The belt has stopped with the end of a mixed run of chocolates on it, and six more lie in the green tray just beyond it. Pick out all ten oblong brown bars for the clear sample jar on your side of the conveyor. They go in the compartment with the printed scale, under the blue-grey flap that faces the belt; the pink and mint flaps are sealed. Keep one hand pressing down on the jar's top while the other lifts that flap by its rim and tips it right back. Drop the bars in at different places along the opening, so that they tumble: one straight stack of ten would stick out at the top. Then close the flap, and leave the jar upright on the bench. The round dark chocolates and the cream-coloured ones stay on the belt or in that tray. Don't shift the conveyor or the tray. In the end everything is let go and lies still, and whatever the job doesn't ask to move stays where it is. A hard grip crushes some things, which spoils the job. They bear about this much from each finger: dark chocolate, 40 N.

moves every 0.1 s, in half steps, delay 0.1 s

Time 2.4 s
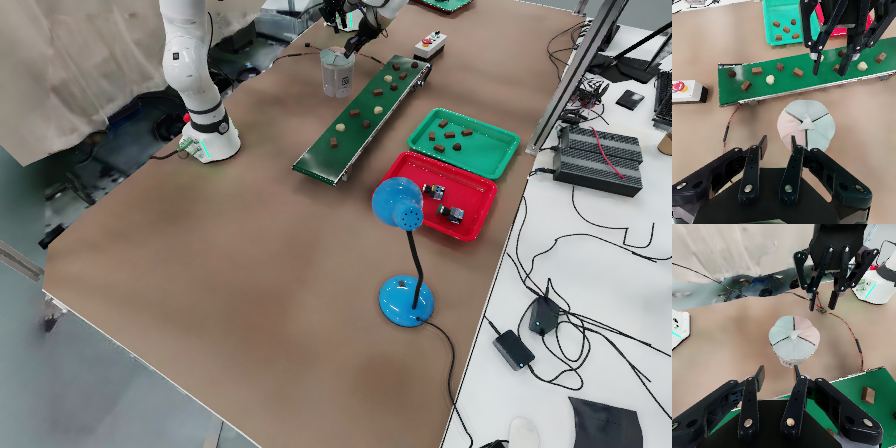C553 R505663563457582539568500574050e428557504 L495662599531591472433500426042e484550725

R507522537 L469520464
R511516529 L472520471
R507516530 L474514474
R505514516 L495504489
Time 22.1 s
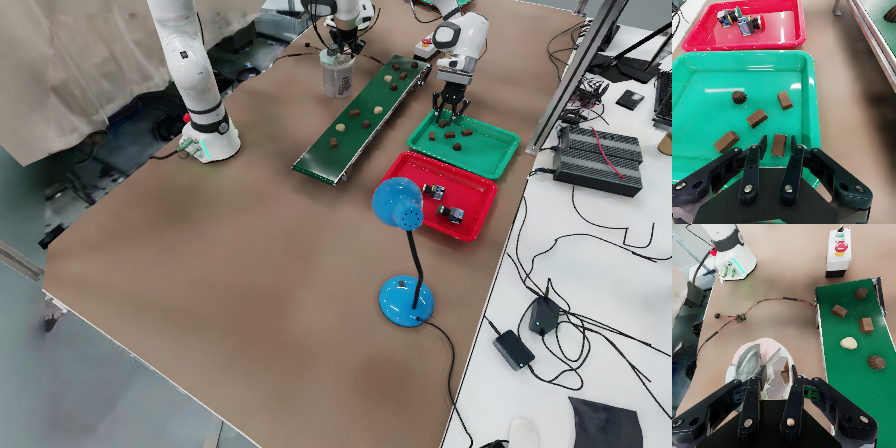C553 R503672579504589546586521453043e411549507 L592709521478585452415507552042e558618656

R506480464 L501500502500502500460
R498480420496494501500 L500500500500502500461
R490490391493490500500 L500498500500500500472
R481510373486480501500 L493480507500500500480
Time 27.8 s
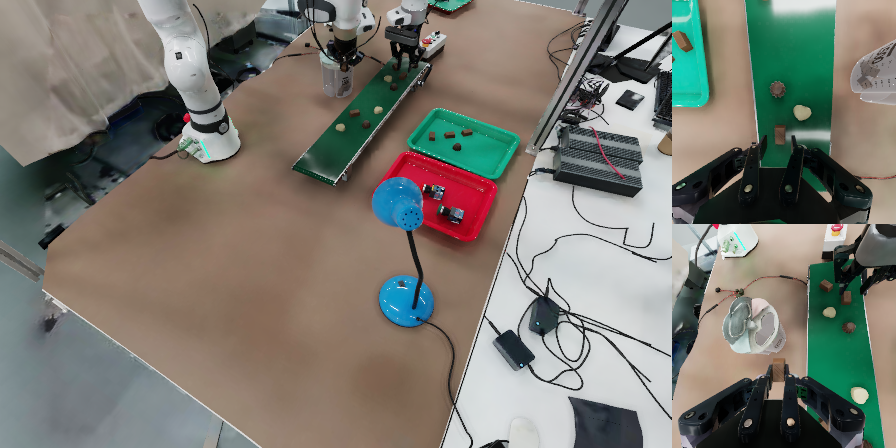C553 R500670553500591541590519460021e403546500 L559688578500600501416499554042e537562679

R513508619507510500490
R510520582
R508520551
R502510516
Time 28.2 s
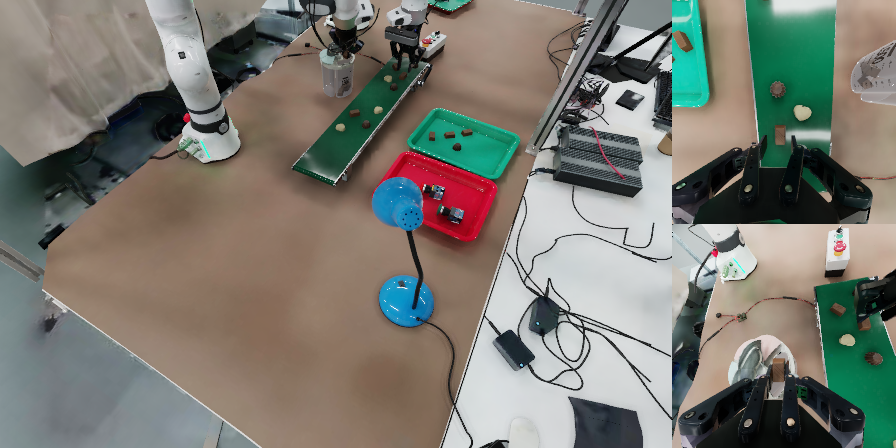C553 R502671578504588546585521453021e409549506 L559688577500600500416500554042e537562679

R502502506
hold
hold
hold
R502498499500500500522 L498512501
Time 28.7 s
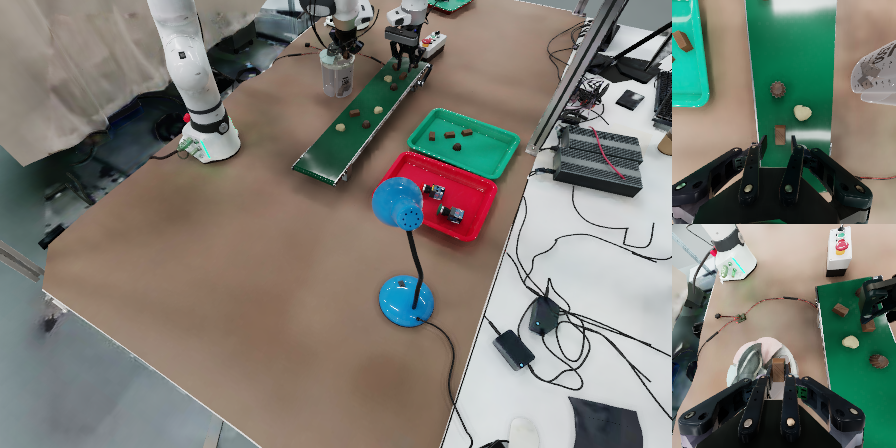C553 R502672579504588547585521452021e411549507 L559688577500600500416500554042e537562679

R500498500500500500522 L500524503500498500500
R500498500500500500522 L500534503
R500500500500500500513 L502532503
L501520502
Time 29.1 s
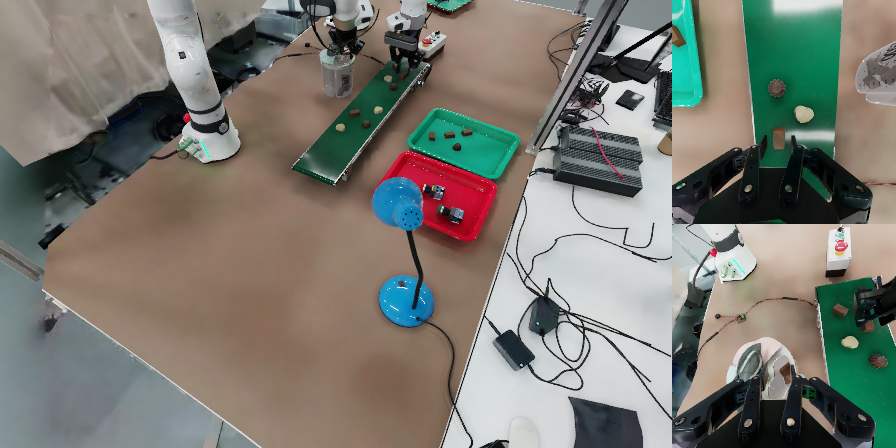C553 R502672579504588547585521452041e411549507 L559693578500600501416499554042e538564678

L500510500
hold
hold
hold
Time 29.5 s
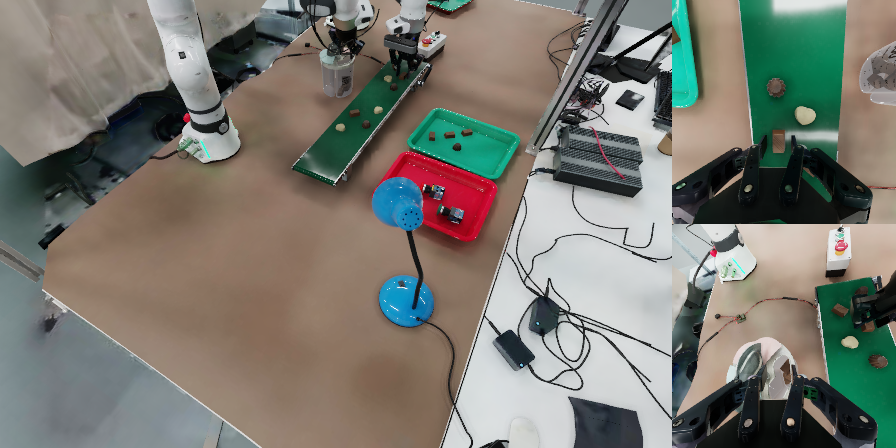C553 R502672579504588547585521452042e411549507 L559695578500600500416499554042e539565677

hold
R515490489 L501500502500498500460
R531480478 L501500502500498500460
R566484452498502501500 L500500503500500500461
R589496438500504500500 L498498501500500500472
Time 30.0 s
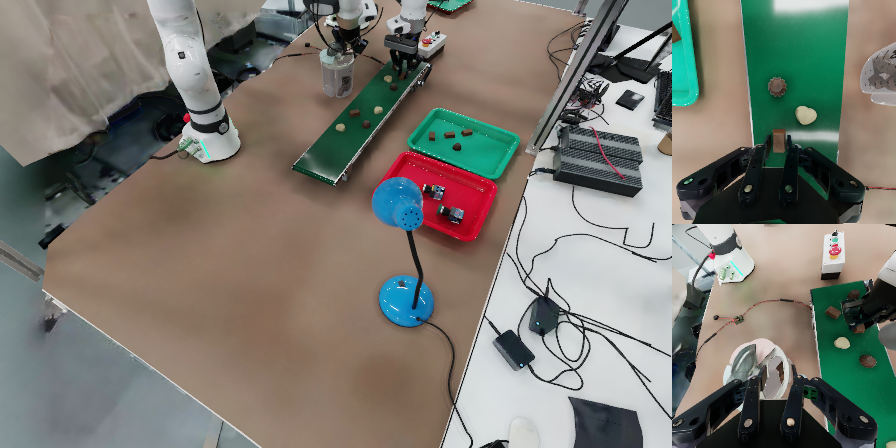C553 R507670576505588547585521452042e412550506 L559695578500600501415500553024e539565677

R605522431499512496500 L498498501500500500479
R608534434501518494500 L500498500500500500479
R606538438500526490500 L498498501500500500479
R609538438502530489500
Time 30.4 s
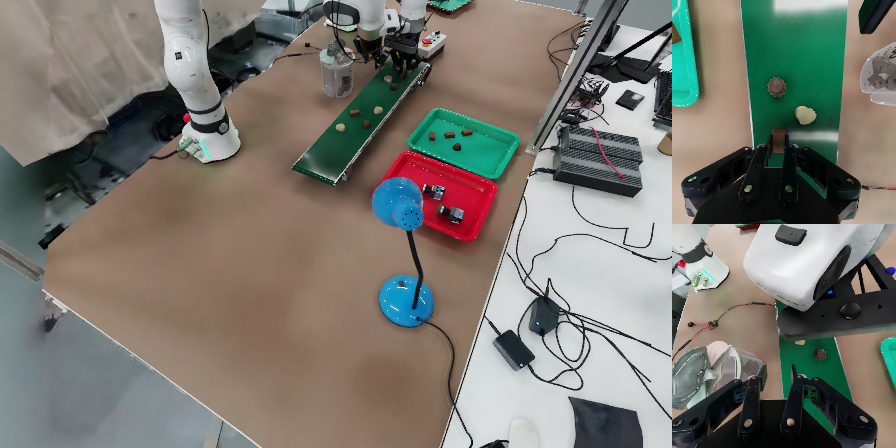C553 R528674561512588545580518443042e423554505 L559695578500600500415500553021e539565677

R609540436501532487500
R607540437501534487500
R609538436498534487500 L490478500
R607540437498534487500 L479456498
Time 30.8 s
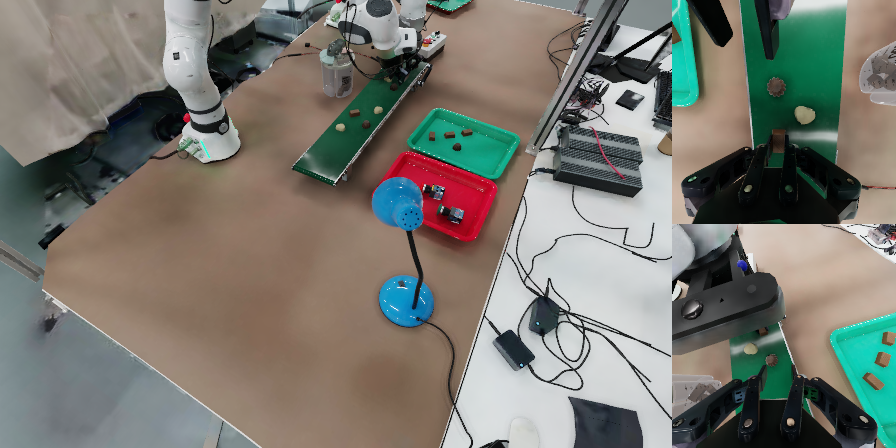C553 R550681547531586540565512425042e435561505 L559694578500600500415500553021e538564678

R610540437496536488500 L436428497495512511490
R611540434496534488500 L402420495488522521490
R609540436496532488500 L374432493485532533490
R609538436496530488500 L368444492484538539490
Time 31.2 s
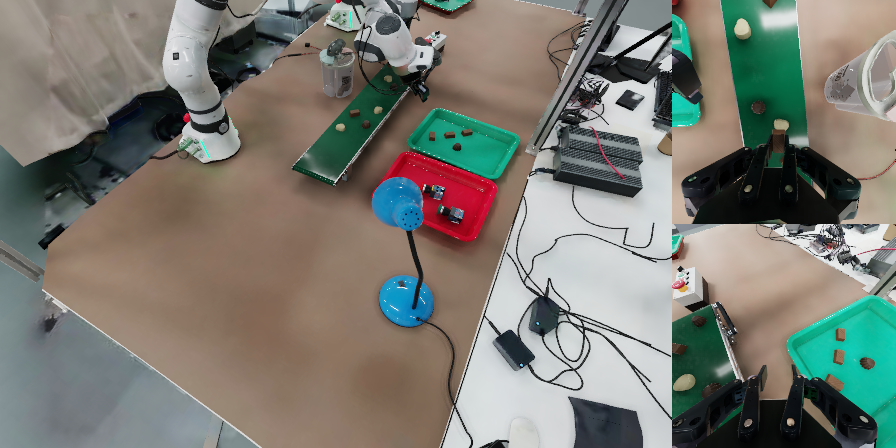C553 R572689532547584528544505411042e447573507 L543680576490599496422495563021e534559683

R611540434496526491500 L361456490487540544490
R612540436495522494500 L363454488489538543490
R607538437498512497500 L368468492495528534490
R604536439 L373484491496518525490
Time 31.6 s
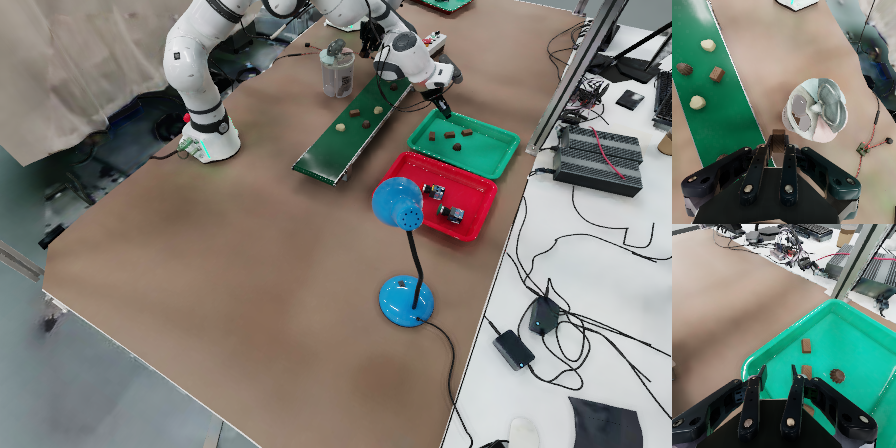C553 R593697518556581517528500404042e458590508 L515671575461592494445482582021e533557686

R579526452 L409510497498508511490
R560518466 L442518498
R525508494 L481516501
R510502503 L493506497
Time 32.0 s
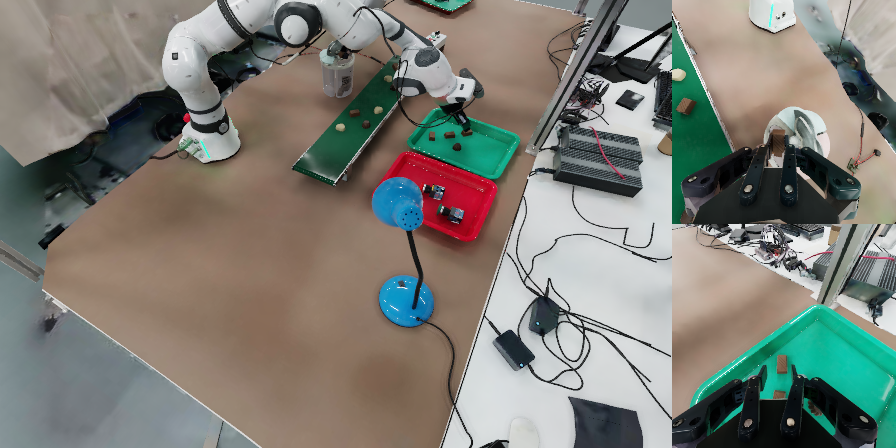C553 R608702509556581517528501404042e465605505 L498672575454589496452479585021e532558684

L503498498
hold
hold
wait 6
R507512500 L502500499500500500521
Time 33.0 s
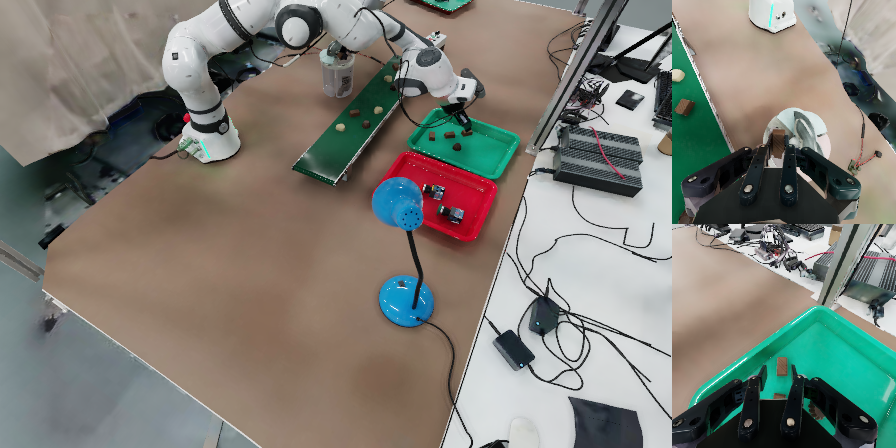C553 R608703509556581516528500404042e465608505 L498672575454589495451479585021e532558684

R516524501 L502500499500500500521
R523534501 L500500500500500500521
R523534501 L500502500500500500513
R517520500
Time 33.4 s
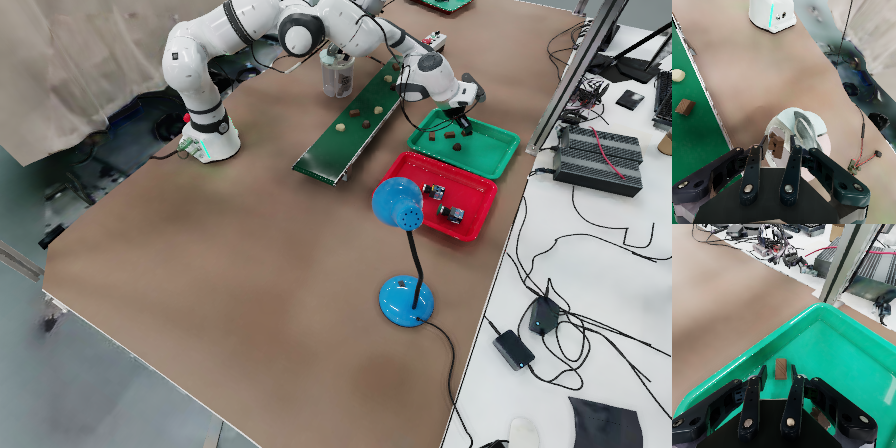C553 R610708510556581516527500404042e466613505 L498672574454589495451479585040e532558684

R511510502
R507504503
hold
hold
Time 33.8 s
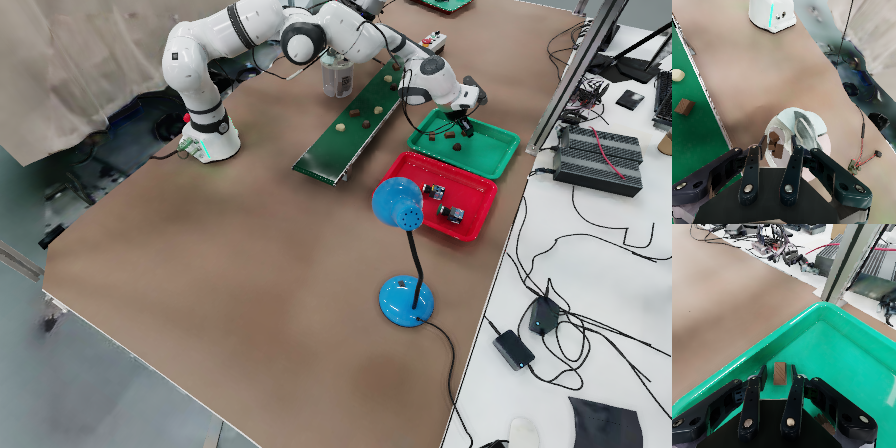C553 R612709510556581516527500404042e467618504 L498672575454589496451479585042e532558684

hold
hold
hold
hold
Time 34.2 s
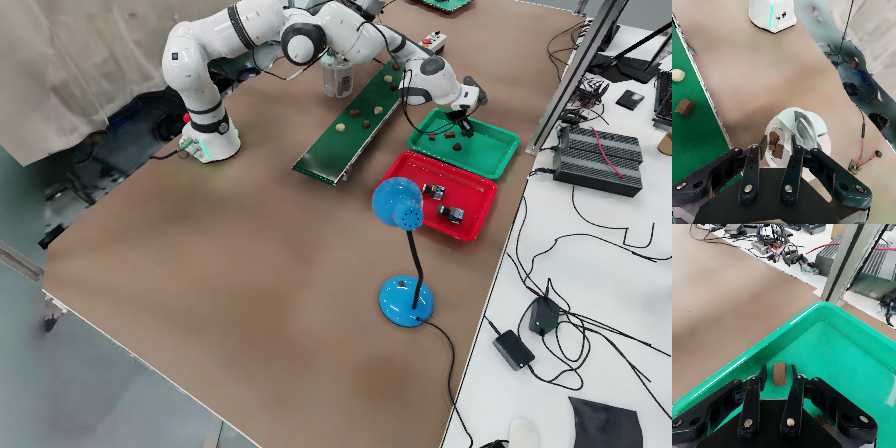C553 R612710510556581516527500404042e467618504 L498672574454589495451479585042e532558684

hold
hold
R500500500499502498460 L517490500
R500498500499502498460 L536480501
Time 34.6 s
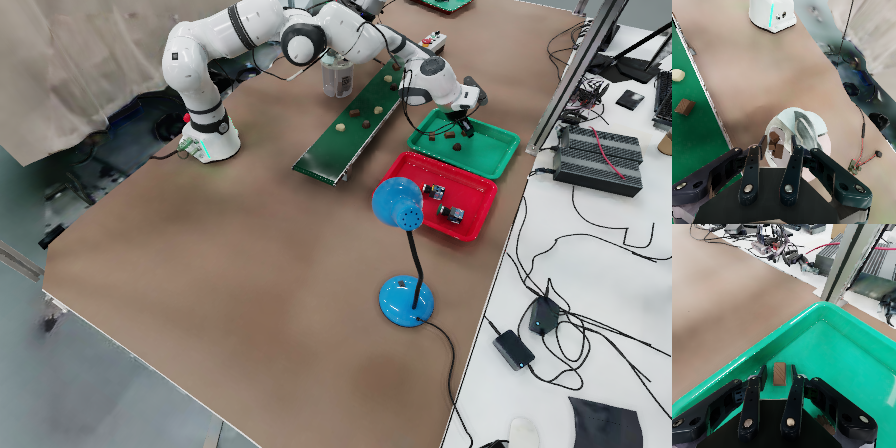C553 R613710510556581516527500404041e467618504 L498672574454589495451479585042e532557685

R500498500497500500461 L576486516503476490500
R497500500498500501472 L600502529504454482500
R487478502500500500480 L597522538506436474500
R476458508500500500480 L580530536511428475500
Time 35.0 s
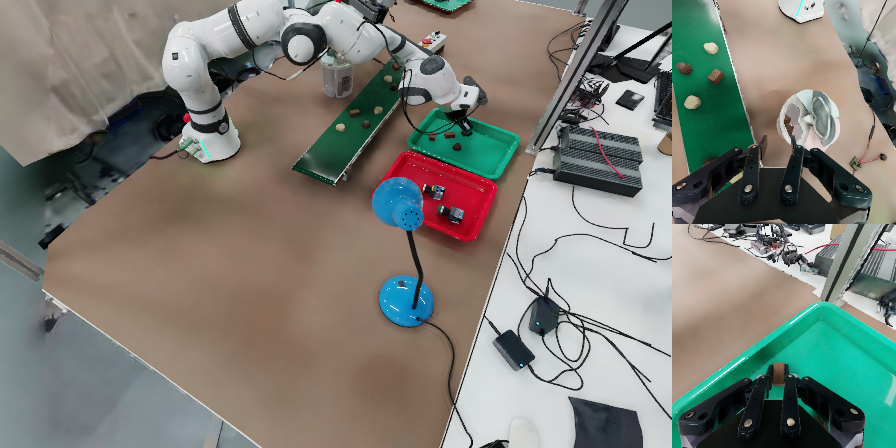C553 R612709510556581515527499404021e466616505 L515671577464592488431482570042e530554690

R438434530501498502480 L574534533516428474500
R408428547501496502490 L575532532520428476500
R383440563501490504490 L581532533522426479500
R379454568503484508490 L584532533526424481500
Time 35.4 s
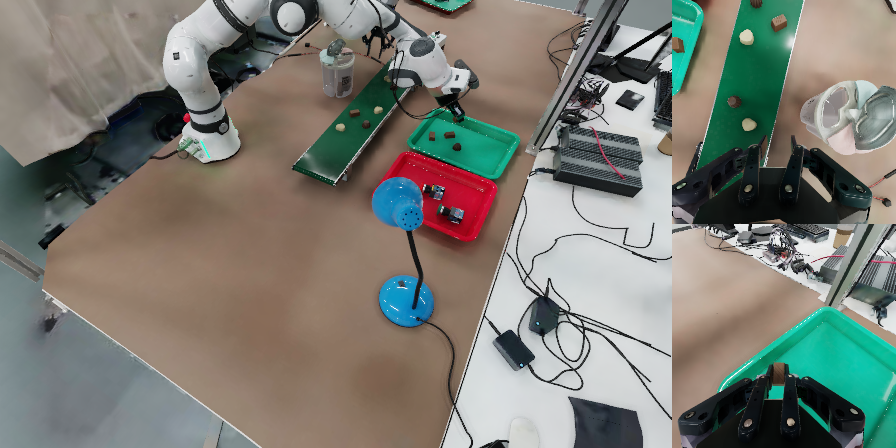C553 R600697517555582518530501404021e461596507 L531678585488598486403491522042e526552694

R382464569504480512490 L591538537525434487500
R383462567503478510490 L599542537522444489500
R380462570504476512490 L580534531511470495500
R380462570502474513490 L554522523503494498500
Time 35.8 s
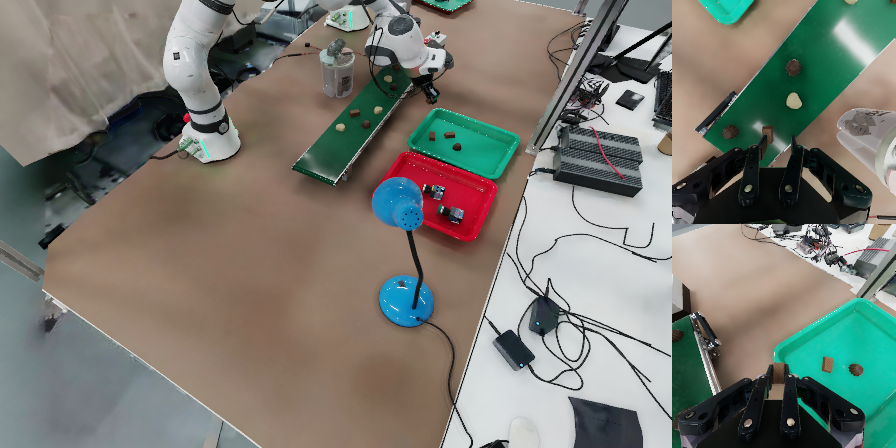C553 R576688532545585527543506410021e449575507 L550686592500600500403500477042e529554690

R382464569503474515490 L517506507
R383460570502474513490 L508500504
R383462573501474514490
R383462570499474513490
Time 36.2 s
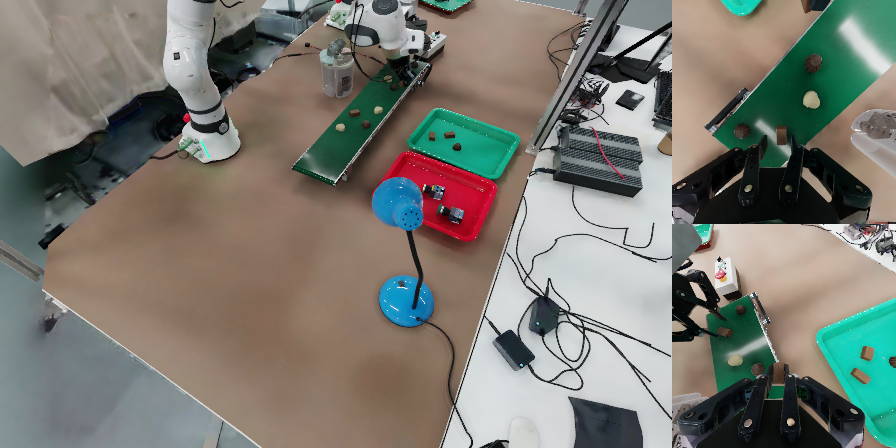C553 R552680548530588536559513420021e435562506 L554688594501600500403501477042e531554690

R385462569499476513490
R386462568498478511490
R385466569498480511490
R386466571499484508490
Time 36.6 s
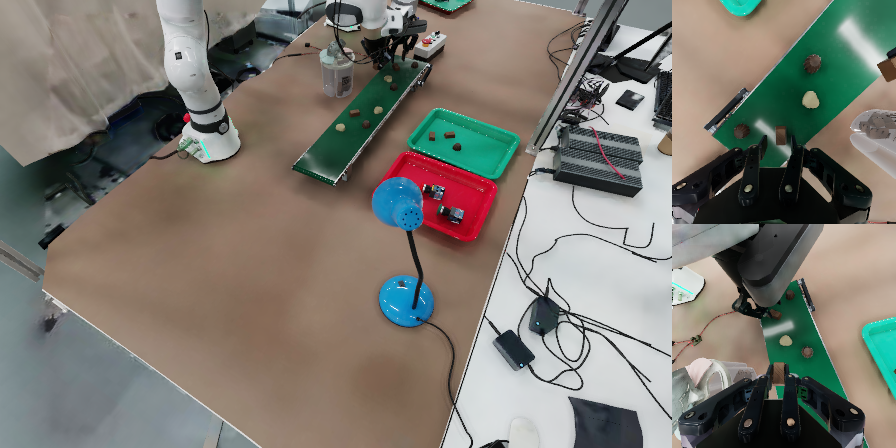C553 R528673563515590540570519431021e422553506 L554688594500600500403500477042e531554690

R389482566501492504490
R395496564
R427516546
R455522530
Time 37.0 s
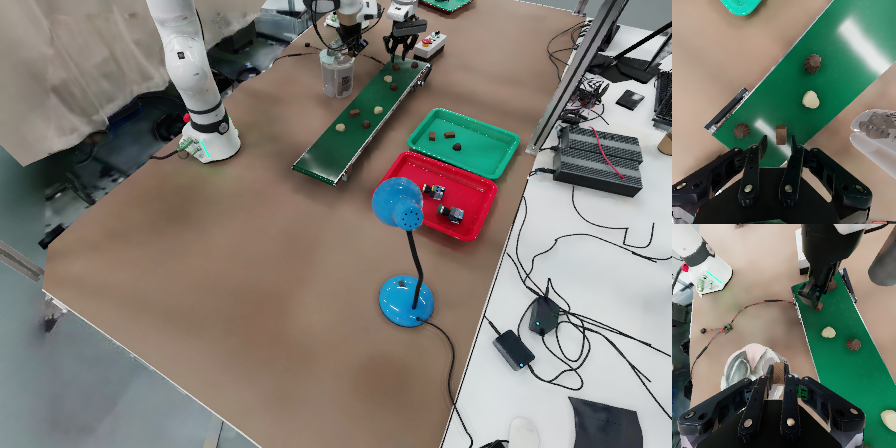C553 R506670577510591541574521436021e410549506 L554688594500600500403500476042e531554690

R487514509
R498504504
hold
hold
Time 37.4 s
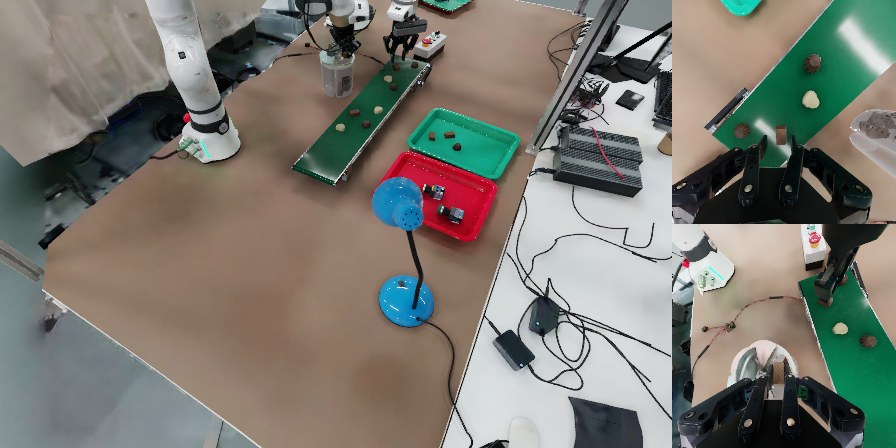C553 R502672579510591541573521435021e409549507 L554688594500600500403500476042e531554690

hold
hold
R500500500499500498522 L498514501
R500500500500500500522 L498526504
R499500498498500501522 L497536502498498501500
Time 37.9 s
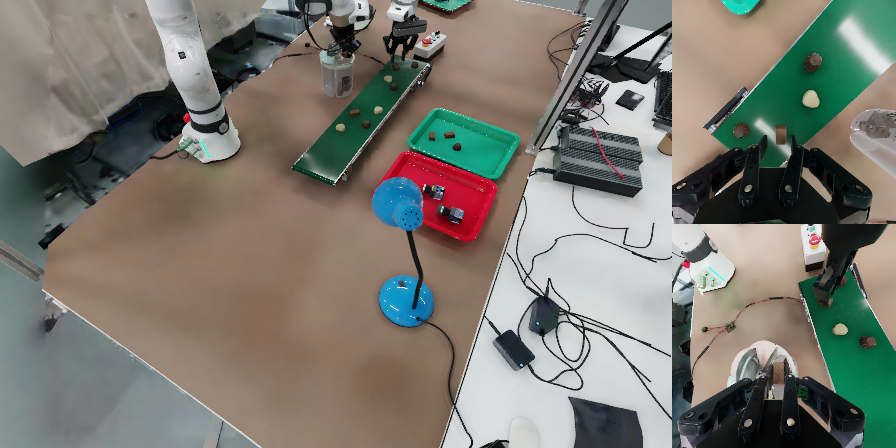C553 R502672579511591541573521435025e409549507 L554689595500600501403500477042e531554689

R499500498498500501513 L498534501
L500522500
L502514499
L500506497
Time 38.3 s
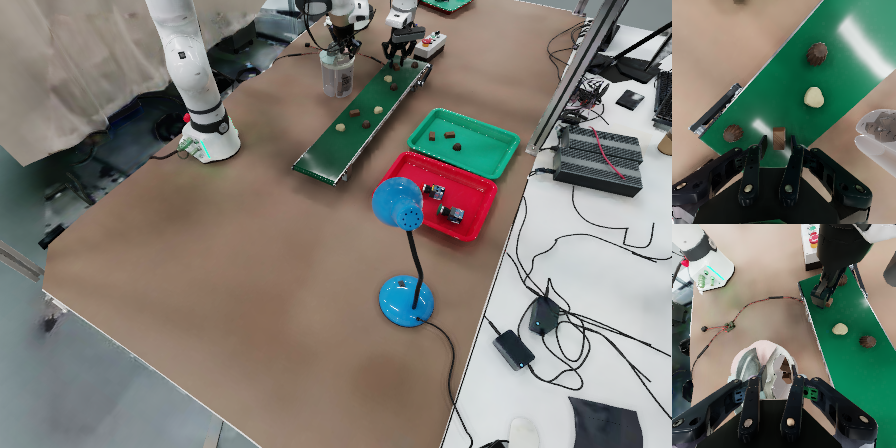C553 R502672579510591540573520435042e409549507 L553694595499600500403499476042e533556687

L500504497
hold
hold
hold
hold
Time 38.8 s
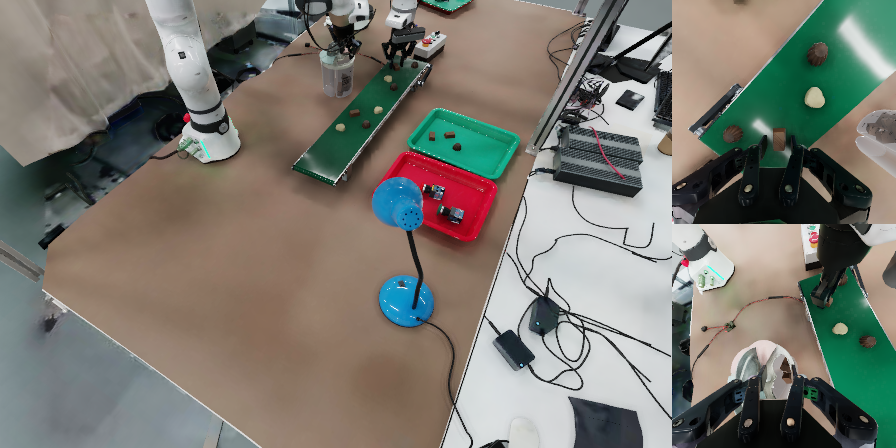C553 R502672579510591540573520435042e409549507 L553695595499600500403499476042e533556687

hold
hold
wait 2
R518490487 L500500500502500499460
R533480474 L500500500502500499460
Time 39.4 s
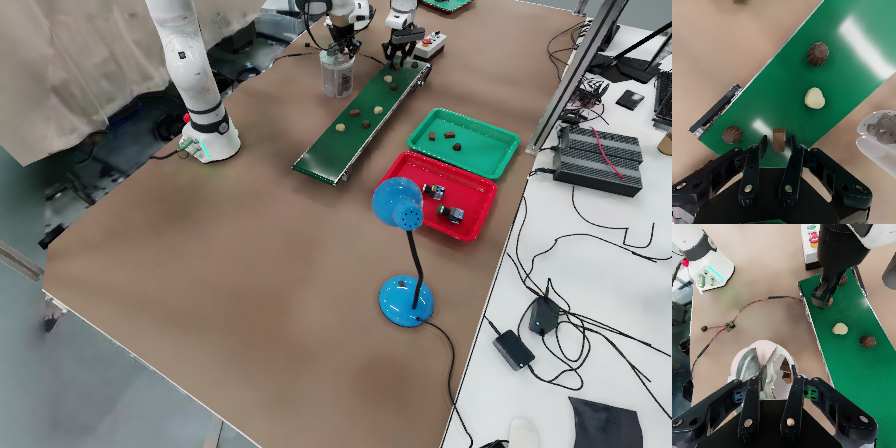C553 R503672579510591540573520435042e409549507 L553695595500600500403500476040e533556687

R569486445500502500500 L500498500500500500462
R589502428500506500500 L500498500500500500472
R606528421496514498500 L492478499500500500480
R605542426493520497500 L482458496500500500480
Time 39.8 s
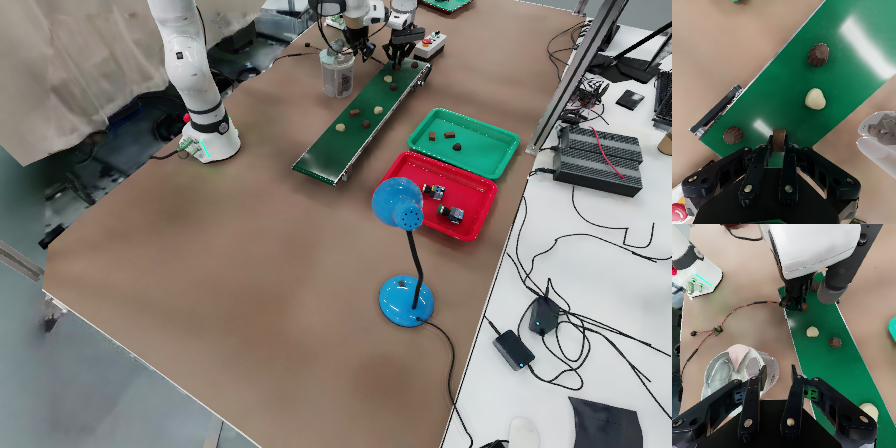C553 R517670566512591539571520432042e414550505 L553694595500600500403500476020e532556687

R603544430490526497500 L449432480491524504480
R603544428489530498500 L423422469483550507490
R607544422489532498500 L406438467475566513490
R606544425489532498500 L413452469475574516490
